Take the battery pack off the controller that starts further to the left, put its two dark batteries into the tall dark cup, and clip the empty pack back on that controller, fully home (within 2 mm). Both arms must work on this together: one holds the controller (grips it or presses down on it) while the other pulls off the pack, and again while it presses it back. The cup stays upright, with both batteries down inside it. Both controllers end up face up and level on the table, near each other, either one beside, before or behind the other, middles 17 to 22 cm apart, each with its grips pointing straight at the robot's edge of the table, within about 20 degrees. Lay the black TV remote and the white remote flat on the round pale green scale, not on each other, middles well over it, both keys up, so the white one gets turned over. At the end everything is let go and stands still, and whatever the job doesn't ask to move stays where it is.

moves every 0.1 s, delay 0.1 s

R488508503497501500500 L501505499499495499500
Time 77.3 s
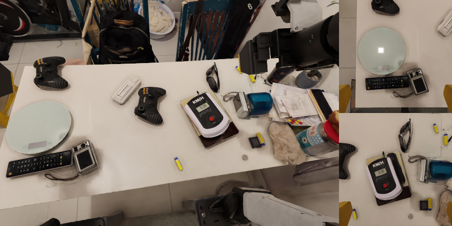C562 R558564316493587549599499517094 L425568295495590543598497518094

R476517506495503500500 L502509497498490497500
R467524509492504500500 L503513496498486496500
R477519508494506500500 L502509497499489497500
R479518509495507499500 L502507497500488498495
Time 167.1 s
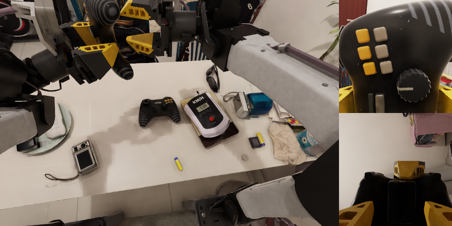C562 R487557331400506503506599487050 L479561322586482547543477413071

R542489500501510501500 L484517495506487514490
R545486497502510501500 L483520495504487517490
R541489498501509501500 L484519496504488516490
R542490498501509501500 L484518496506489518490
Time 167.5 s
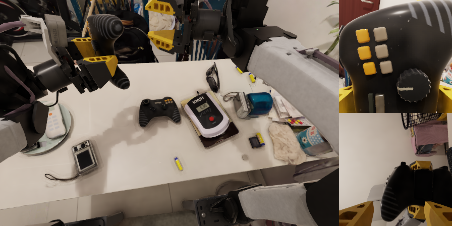C562 R499555334401506513504599486050 L476570322582497557554474420070

R544492497501510500500 L484521496505490520490
R539494497500509500500 L485518496505492518490
R525494495502506500500 L484517497505494521490
R513496494502503500500 L484520497503495523490
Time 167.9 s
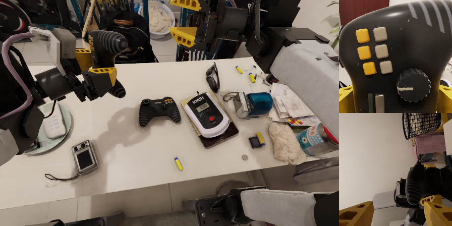C562 R510552334403506522503599486050 L473579322576513563565480426070

R509499495 L483519499503497526490
R509499495 L483511501506499527490
R509499495 L483508502506502528490
R509499495 L484511502505504527490
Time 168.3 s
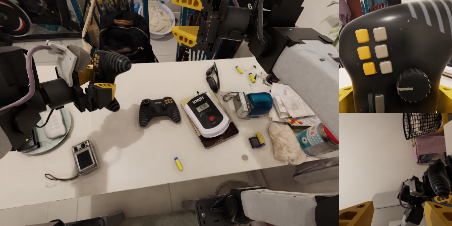C562 R510552334403506522503599486050 L470592320568538562571486431070

R508499497 L485514503503507527490
R505499498 L486520504500509526490
R502501499 L487523504498510525490
L488522504498511524490
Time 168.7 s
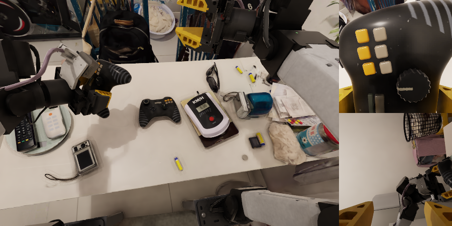C562 R512552333403506524503599487050 L465600319558559556570500428070

L490521503497513522490
L492521502496516520490
L493522501495517519490
L494523501494518518490
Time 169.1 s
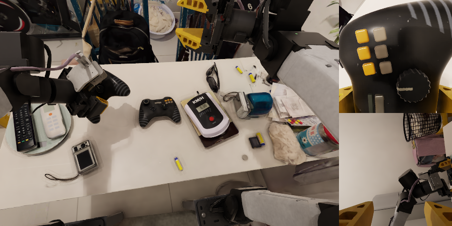C562 R512552333403506524503599487050 L462610319547577543561507421070

L494523501493518517490
L493523501493519516490
L493523501492520514490
L494524500491521512490
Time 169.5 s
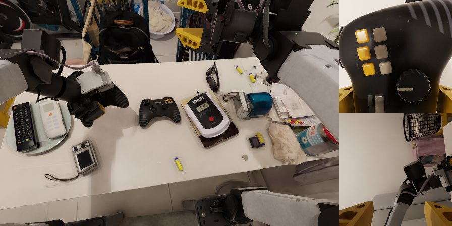C562 R512552333403506524503599487050 L459619318537589526546507411070

L495524500490521511490
L495523499490521511490
L497525499493517508490
L498527499496512504490
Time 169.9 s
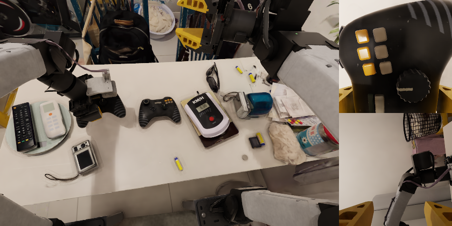C562 R512552333403506524503599487050 L456628318527596508528500404070

L499526497497509501490
L500522497497506500490
L502520494497505499490
L503519493497503498490
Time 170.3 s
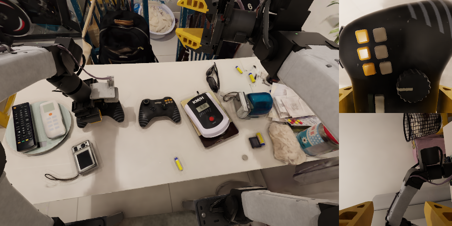C562 R512552333403506524503599487050 L454634319522597504521500402070

L505519491497503497490
L505517488495502496490
L505517487495502496490
L505516488496502496490
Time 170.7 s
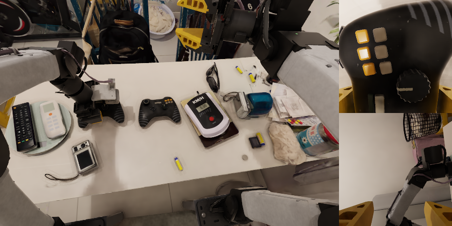C562 R512552333403506524503599487050 L454637320521598505520501402070

L505517488496502496490
L505517488495502496490
L505517488495502496490
L505516488495502496490
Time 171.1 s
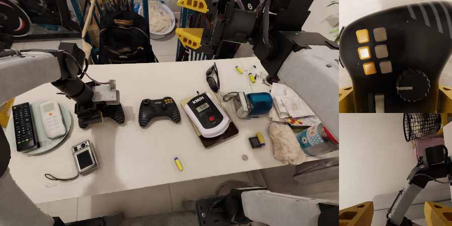C562 R512552333403506524503599487050 L454638320521598505520501402070

L504516487495502496490
L504516487495502496490
L504515487495502496490
L504515487495501497490
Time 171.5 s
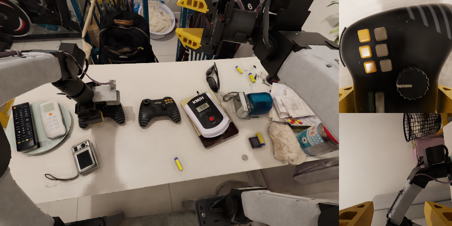C562 R512552333403506524503599487050 L454639320521598506520501402070

L504515487495502497490
L504515487495501497490
L502507493497501498520
L500500500500500500520
L500500500500500500517
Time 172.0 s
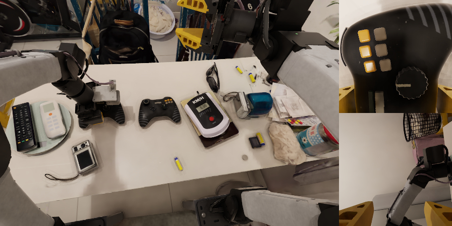C562 R512552333403506524503599487050 L454639320521598506520502402080

hold
L501480498
L501460498
L501442502
